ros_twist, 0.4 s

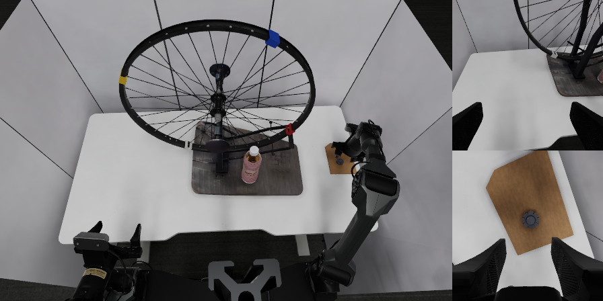R 421 -482 81, 12 -5 -99, -38 -92 0, 52. L 115 296 290, 90 -8 -43, -11 -99 -3, 99. Camera -81 11 1035, 50 -2 -87, -4 -100 0

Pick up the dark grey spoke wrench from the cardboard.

right_twist: {linear: {x: 0.008, y: -0.006, z: -0.013}, angular: {x: 0.01, y: 0.02, z: 0.00}}
right_gripper: {position: 0.052}
left_twist: {linear: {x: 0.000, y: 0.000, z: 0.000}, angular: {x: 0.00, y: 0.00, z: 0.00}}
left_gripper: {position: 0.099}
